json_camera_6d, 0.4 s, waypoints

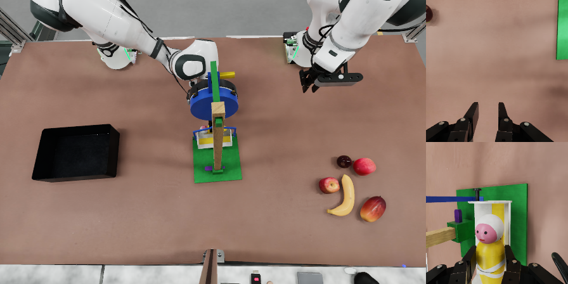R -5 -65 905, 6 84 53, -5 -53 85, 40. L 348 -193 723, 2 33 95, -100 2 2, 29. Camera 939, -2 -33 -94
{"right": {"position": [-0.005, -0.065, 0.905], "rotation": [-0.997, 0.073, -0.008, -0.046, -0.532, 0.845], "gripper": 0.040}, "left": {"position": [0.348, -0.193, 0.723], "rotation": [0.012, 0.945, -0.326, -1.000, 0.018, 0.016], "gripper": 0.029}}

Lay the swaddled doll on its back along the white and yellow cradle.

{"right": {"position": [0.001, -0.028, 0.923], "rotation": [-0.994, 0.106, -0.008, -0.064, -0.541, 0.839], "gripper": 0.000}, "left": {"position": [0.348, -0.193, 0.723], "rotation": [0.012, 0.945, -0.327, -1.000, 0.018, 0.015], "gripper": 0.029}}
